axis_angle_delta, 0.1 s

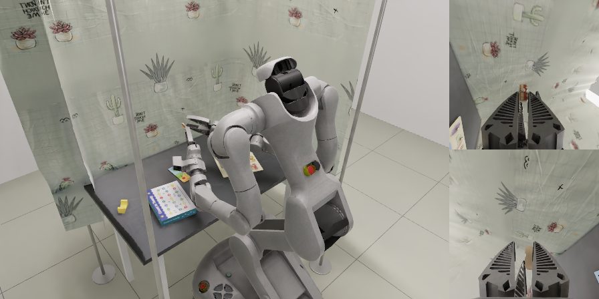R 535 1 275, 81 56 19, 31 -13 -94, 49. L 508 34 245, 84 -43 32, -29 13 95, 25. Base. Camera -674 810 1103, 63 -53 -56, -65 -76 0

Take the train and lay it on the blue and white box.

right position: -0.8 -1.2 1.1; rotation: 0.35 0.37 0.86 0.2; gripper: 2.9
left position: 0.0 0.0 0.0; rotation: 0.93 -0.05 -0.35 0.1; gripper: 1.3
base: 0.0 0.0 0.0
